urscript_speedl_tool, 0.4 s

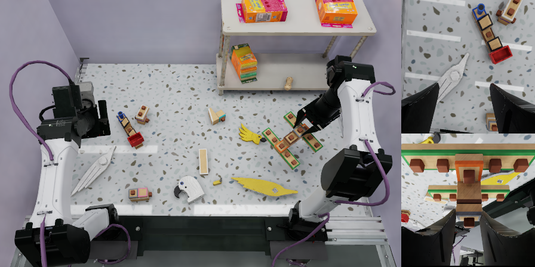R 321 741 435, -11 99 4, 58 10 -81, 31. L -326 744 438, -9 76 64, 99 0 13, 70. Camera 961, 0 87 49, 100 -1 0

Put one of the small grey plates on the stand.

speedl(in_tool([-0.075, -0.086, 0.010, 0.01, -0.06, 0.07]), a=5) # right
rq_move(255) # right
speedl(in_tool([0.001, 0.000, 0.000, 0.00, 0.00, 0.00]), a=5) # left
rq_move(47) # left
